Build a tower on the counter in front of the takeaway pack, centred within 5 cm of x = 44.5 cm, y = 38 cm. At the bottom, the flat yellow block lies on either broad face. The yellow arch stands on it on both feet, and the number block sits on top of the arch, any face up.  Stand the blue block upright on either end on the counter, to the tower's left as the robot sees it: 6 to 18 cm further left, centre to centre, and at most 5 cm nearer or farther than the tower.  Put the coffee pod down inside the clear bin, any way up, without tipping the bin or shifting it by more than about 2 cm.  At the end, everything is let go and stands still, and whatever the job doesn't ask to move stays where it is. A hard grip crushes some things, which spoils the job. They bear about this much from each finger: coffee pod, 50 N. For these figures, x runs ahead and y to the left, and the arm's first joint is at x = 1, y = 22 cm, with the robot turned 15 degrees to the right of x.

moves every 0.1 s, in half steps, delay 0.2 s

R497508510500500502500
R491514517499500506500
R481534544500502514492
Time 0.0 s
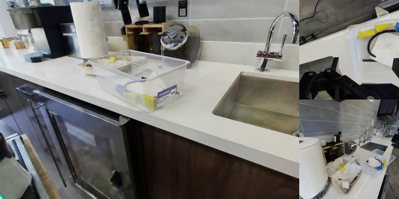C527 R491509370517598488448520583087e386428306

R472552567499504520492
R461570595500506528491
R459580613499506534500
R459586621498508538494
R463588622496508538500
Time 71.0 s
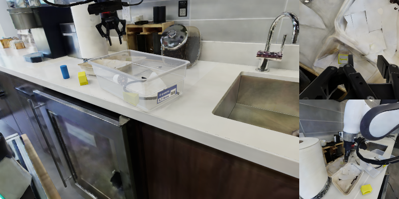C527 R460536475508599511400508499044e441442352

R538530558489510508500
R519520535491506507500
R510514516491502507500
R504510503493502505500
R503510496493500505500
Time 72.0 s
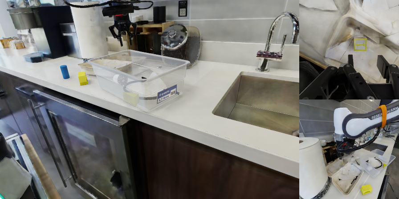C527 R467541486505600505400505505044e448455365

hold
hold
hold
R498496498
hold
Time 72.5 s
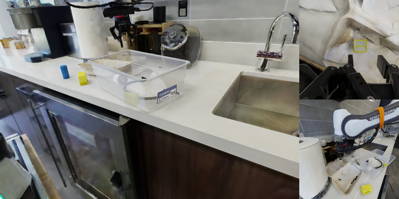C527 R467542486504600505400504505044e448456366

hold
hold
hold
hold
hold
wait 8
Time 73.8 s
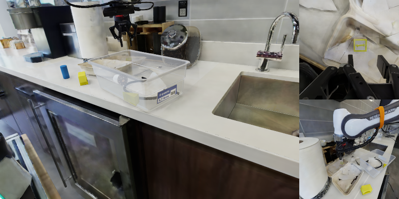C527 R467541486504600505400504504044e448456366

R501510496500498502500
R501518496
R503538496499496506500
R503556496501496508500
R504574501502494510500
R503586507504494513500
R500586510504496511500
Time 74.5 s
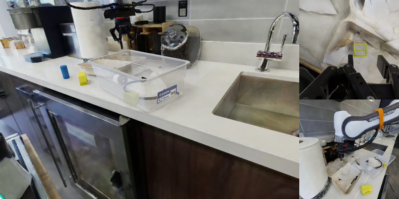C527 R467546484503600503400503502044e449457366

R498580514504496511500
R495562517505498507500
R495548519505498505500
R497532520506500503500
R497524520506500501500
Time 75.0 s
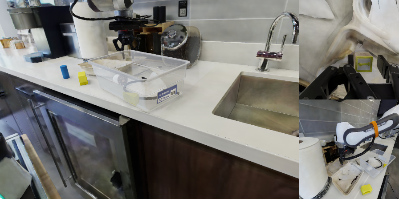C527 R468558483497600502400497500044e452461367

R497518518506500501500
R497514518
R497514518
R497514518
R497514518
R498514514
